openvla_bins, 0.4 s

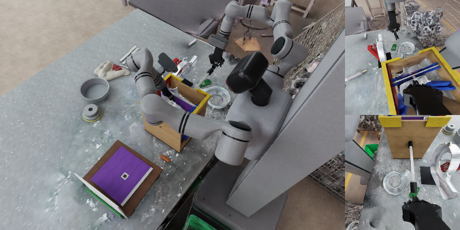R 234 -271 1317, -15 71 68, -81 -49 33, 6. L -5 -83 1094, 36 33 87, 56 67 -49, 4. Camera 1090, 0 -56 -83

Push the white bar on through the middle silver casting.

123 136 126 128 128 128 21 128 128 128 128 128 128 0
